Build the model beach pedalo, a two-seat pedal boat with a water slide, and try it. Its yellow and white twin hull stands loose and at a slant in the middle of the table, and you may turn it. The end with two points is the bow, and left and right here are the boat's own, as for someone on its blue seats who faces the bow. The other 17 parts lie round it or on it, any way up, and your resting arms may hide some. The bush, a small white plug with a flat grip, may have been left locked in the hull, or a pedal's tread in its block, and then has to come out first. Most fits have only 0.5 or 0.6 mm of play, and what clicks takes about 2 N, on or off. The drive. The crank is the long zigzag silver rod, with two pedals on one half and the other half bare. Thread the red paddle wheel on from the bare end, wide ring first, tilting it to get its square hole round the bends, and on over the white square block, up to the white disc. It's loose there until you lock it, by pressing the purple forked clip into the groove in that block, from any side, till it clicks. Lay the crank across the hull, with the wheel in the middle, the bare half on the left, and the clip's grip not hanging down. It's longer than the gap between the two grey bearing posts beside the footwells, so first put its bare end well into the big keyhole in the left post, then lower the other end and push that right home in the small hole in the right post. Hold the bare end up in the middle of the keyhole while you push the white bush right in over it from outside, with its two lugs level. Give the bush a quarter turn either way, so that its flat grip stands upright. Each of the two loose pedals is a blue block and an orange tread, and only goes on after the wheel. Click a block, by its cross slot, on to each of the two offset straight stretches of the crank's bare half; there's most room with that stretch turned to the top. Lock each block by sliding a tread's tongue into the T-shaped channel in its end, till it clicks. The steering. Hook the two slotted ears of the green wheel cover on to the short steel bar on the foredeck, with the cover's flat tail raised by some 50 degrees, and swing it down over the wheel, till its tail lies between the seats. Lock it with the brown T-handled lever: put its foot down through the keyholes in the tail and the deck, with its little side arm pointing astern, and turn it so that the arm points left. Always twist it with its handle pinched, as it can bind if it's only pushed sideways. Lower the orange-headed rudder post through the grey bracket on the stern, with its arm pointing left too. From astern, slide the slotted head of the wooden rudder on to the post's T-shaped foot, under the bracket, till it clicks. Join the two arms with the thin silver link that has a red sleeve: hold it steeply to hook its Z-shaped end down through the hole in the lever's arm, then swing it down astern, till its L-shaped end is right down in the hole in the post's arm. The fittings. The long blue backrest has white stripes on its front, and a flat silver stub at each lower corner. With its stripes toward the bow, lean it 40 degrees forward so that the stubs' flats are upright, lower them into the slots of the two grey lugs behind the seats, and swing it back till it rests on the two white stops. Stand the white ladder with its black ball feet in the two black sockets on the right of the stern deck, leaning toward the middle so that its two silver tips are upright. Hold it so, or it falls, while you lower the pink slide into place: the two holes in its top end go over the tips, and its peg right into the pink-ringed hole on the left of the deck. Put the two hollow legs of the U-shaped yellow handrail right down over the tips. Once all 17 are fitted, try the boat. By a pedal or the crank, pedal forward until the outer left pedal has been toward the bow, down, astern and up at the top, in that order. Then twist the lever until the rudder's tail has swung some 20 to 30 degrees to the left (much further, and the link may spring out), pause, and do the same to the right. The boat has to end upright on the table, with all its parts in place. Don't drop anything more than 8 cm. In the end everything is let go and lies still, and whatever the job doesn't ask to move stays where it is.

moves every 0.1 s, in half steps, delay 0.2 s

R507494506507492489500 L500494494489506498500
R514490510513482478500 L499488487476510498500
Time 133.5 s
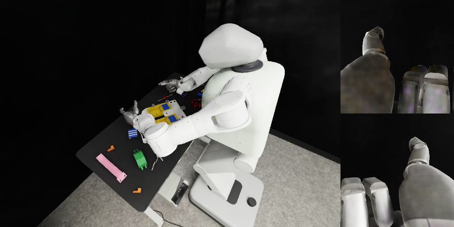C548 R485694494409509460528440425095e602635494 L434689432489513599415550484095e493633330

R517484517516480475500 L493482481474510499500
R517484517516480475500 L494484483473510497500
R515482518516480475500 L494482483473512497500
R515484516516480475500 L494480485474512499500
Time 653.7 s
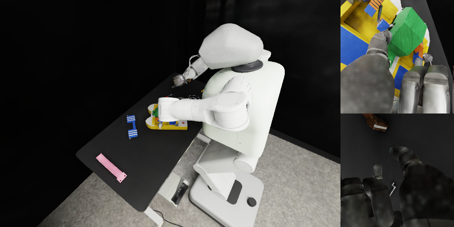C548 R517722535480576562596503526029e591618497 L499709445405532499500504600067e501634372

R499500509510492503500
R503504507507494502500
R505504509507494502500
R502502506507496502500e477496490
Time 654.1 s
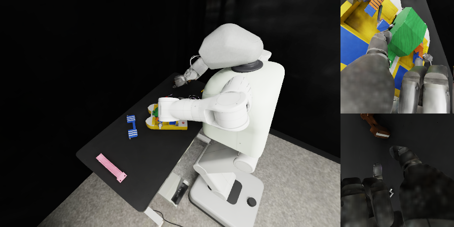C548 R519723537476571566595503532029e587617495 L499709445405532499500504600067e501634372

R502502506507496502500e472494487
R497500503505494502500
R502502506504496500500
R504502505504496500500
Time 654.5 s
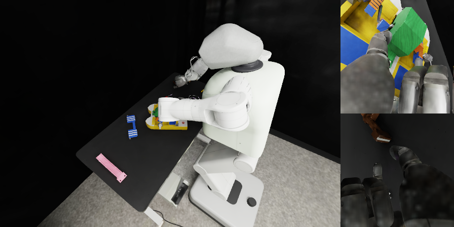C548 R519724539473567569594502535029e584617494 L499709445405532499500504600067e501634372

R502502506507496502500
R504502505507496502500e484502491
R503502503504496500500e481500490
R499502503504496500500
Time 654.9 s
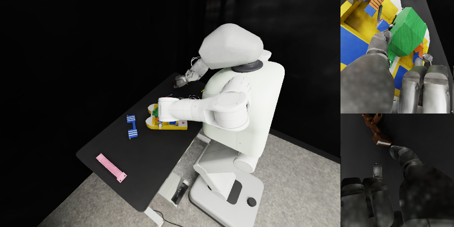C548 R521724540471564571593501537029e583618493 L499709445405532499500504600067e501634372

R502502506505496502500
R502502506505496502500
R502502506504496500500
R503502503
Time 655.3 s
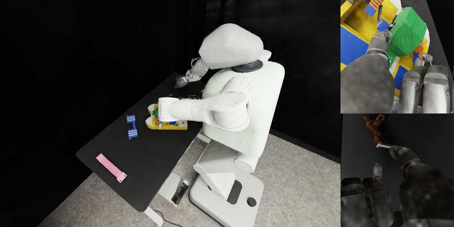C548 R521724541468561572592501540029e581618492 L499709445405532499500504600067e501634372

Re489502493
Re489500493
R495500498
hold
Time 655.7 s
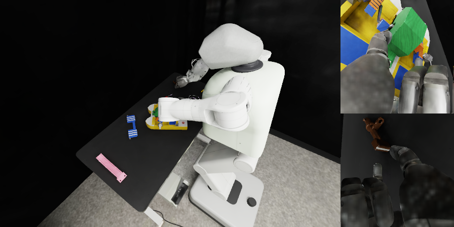C548 R521725542467560573591500541029e581619492 L499709445405532499500504600067e501634372

hold
hold
hold
hold
